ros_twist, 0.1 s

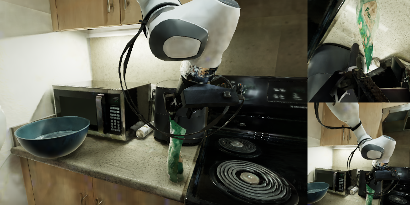R 521 -182 239, 45 33 -83, -59 81 0, 51. Camera -19 -323 406, 89 39 -22, 40 -92 0

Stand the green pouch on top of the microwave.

twist: {linear: {x: 0.000, y: 0.000, z: 0.000}, angular: {x: 0.00, y: 0.00, z: 0.00}}
gripper: {position: 0.052}
